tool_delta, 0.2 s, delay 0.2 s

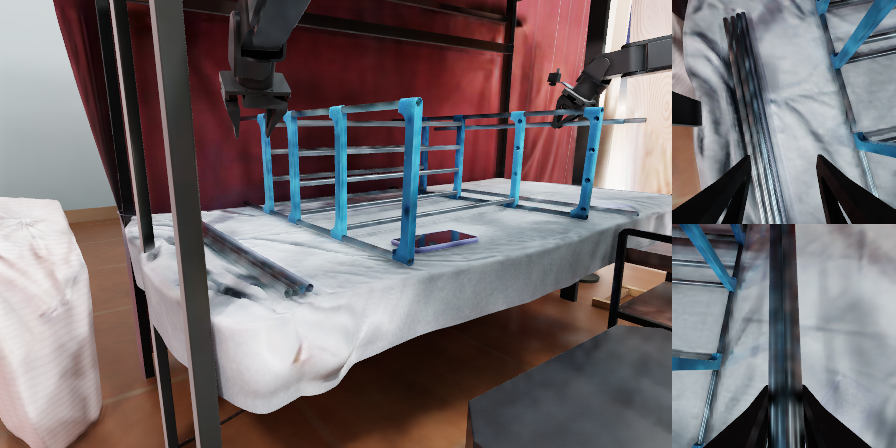R 624 -16 1164, -37 82 44, 76 0 65, 23. L -144 -4 710, -20 83 52, 93 -1 38, 49. Camera 210, 0 22 97, 100 1 0

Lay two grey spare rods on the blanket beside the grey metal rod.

R432522597496499506477 L438477595511497484510
